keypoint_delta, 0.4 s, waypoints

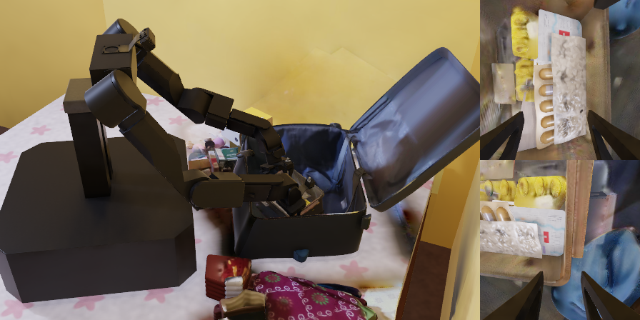R 185 1195 1422, 20 93 30, 58 13 -81, 40. L 152 1187 1573, 25 91 -34, -85 4 -52, 68. Camera 1318, 0 56 83, 100 0 0

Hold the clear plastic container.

R507510501497500503502501496 L500500500496500498504500502
